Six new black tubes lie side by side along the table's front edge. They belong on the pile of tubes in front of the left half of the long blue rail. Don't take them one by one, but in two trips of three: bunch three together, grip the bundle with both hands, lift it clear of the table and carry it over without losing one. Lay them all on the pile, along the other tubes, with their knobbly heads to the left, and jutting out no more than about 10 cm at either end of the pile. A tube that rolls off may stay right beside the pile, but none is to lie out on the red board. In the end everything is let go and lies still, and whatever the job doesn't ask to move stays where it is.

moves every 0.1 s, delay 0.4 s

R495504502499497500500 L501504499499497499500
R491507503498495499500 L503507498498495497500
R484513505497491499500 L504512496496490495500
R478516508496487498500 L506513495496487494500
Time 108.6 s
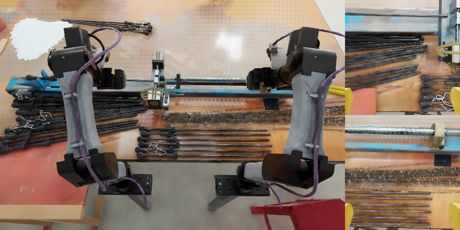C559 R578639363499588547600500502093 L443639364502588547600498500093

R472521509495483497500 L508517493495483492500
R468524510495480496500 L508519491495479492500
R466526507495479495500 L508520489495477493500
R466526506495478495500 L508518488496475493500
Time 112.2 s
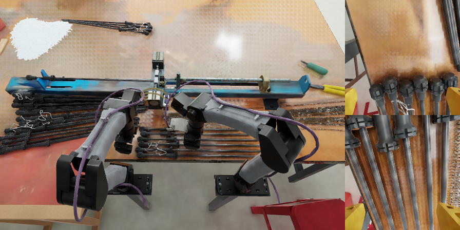C559 R518697337496600501514499599069 L455695335489599503513498599085

R503512491498495496500 L493505492500495505500
R503511491498495496500 L493504492500496504500
R504508491498496497500 L493503492500497504500
R504508492498496497500 L494503492500497504500
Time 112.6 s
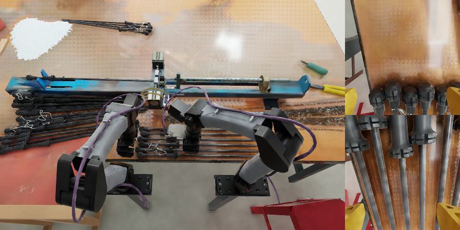C559 R517701334497600501507499600069 L455699333487599502505498600085

R504509492498496496500 L494503492500497505500
R504507492499496497500 L494502493499498505500
R504505493498497497500 L493500494499499504500
R505503495498498497500 L493498495499499504500
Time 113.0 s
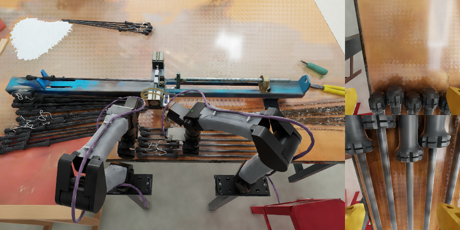C559 R517703333498600501505499600069 L455701332487599502502498600085

R504502496499498497500 L493498494499500504500
R504501496499498497500 L493498494499500504500
R505502496499498497500 L493498494499500504500
R505502495498498497500 L493498493499500504500
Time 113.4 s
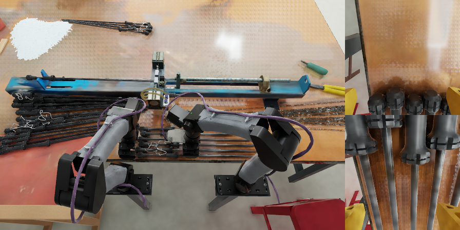C559 R517705332498600500503500600069 L455702332487599503500498600085

R505502495498498497500 L493498493499500504500
R505502495498498497500 L493498493498500504500
R505502495498498497500 L493498493498500504500
R505501495498498497500 L493498493498500504500
R505501495498498497500 L493498493498500504500
R505501495498498497500 L493498493498500504500
R505503493498498497500 L493498493498500504500
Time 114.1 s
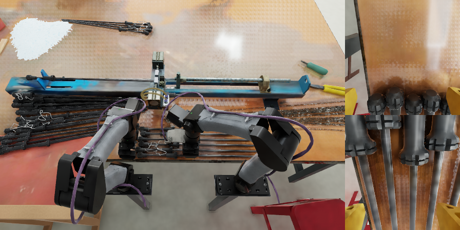C559 R516705332498600501503499600069 L455702332486599503500497600085

R505505491498498497500 L494498493498500504500
R505510491498499497500 L495499493498500503500
R504512493498499497500 L496499493498500502500
R503510495 L497500493498500502500
R502510497 L497500493497500502500
R502510497 L498500493497499501500
R502510497 L498500494497500501500
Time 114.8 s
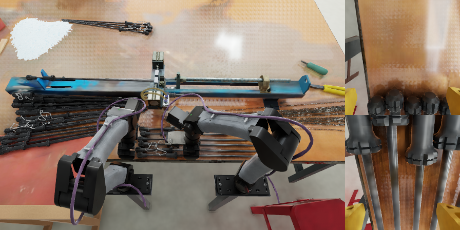C559 R517706330499600500501500600069 L454702332484599504501496600085

R503510497 L498500494497500501500
R503510497 L498500494497500501500
R503507497 L498500494497500501500
R502505497 L498500494497500501500
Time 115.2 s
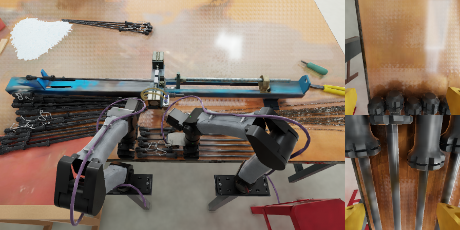C559 R517709330499600500501500600069 L454702332484599504501496600085

R502503497 L499500494
R503503497 L499500496
R503503496 L499500497
R503503496
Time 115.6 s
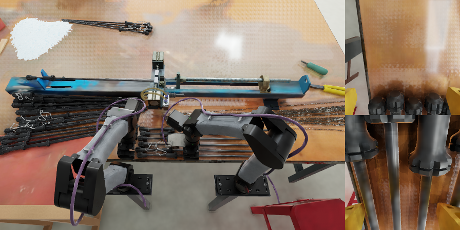C559 R517711330499600500501500600069 L454702332484599503501497600085

R503503496
R504503496
R504503496
R504502497
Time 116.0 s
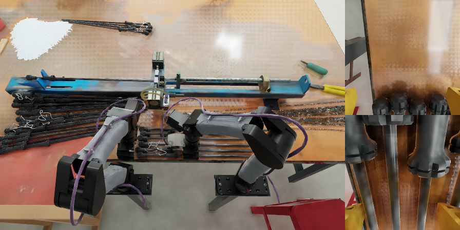C559 R517711330499600500501500600069 L453702330483599502501498600085

R503502497
R503502497
R503502497
R503502497499500498495
R503502497499500498495
R503501497500500498494
R503501498500500499494
R503501498500501499494
R503500499500501499494
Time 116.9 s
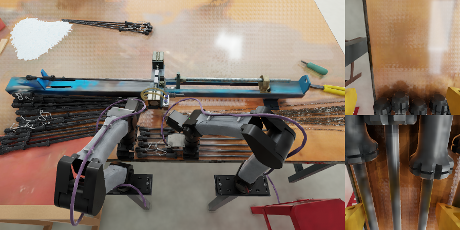C559 R517711330499600500501500600065 L453702330483599501501499600085

R502499500500501499494
R502499500500501499494
R502499500500501499494
R502499499500501499494
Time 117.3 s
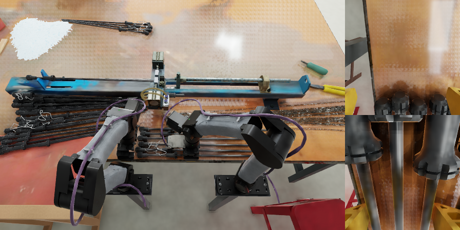C559 R517712330500600499500501600057 L453702330483599501501499600085

R501499499500501500494
R501499499500501500494
R501499499500501500494
R501499499500501500494
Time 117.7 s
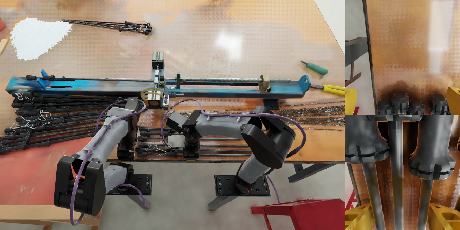C559 R517712330500600500500500600047 L453702330483599501501499600085

R501499499499501500495
R501499499500501500495
R497499499500501500507
R492499499
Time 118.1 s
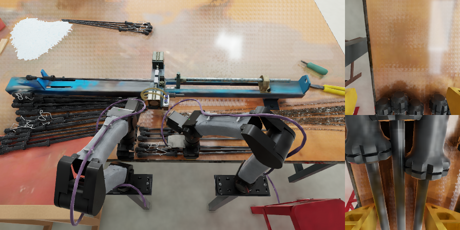C559 R518712330500600500500500600042 L453702330483599501501499600085

R485499500
R478499500
R475499502
R475499502
